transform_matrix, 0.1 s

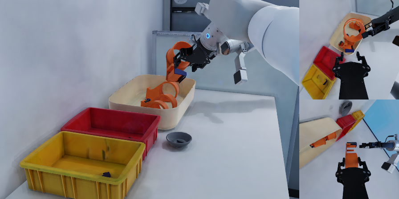R 534 -194 218, 61 77 -18, -54 57 62, 53. L 532 -83 224, 54 -54 -65, -82 -53 -23, 51. Camera 339 814 453, 30 -89 -35, -95 -32 0
right matrix: -0.579 -0.536 0.614 0.534 0.287 0.572 0.769 -0.194 -0.763 0.621 -0.178 0.218; gripper: 0.053
left matrix: 0.214 -0.815 0.538 0.532 -0.653 -0.529 -0.542 -0.083 0.727 -0.235 -0.645 0.224; gripper: 0.051

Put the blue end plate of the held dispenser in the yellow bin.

right matrix: -0.580 -0.535 0.614 0.534 0.287 0.572 0.769 -0.194 -0.763 0.622 -0.178 0.218; gripper: 0.012
left matrix: 0.214 -0.808 0.549 0.540 -0.653 -0.536 -0.535 -0.089 0.726 -0.244 -0.643 0.214; gripper: 0.052
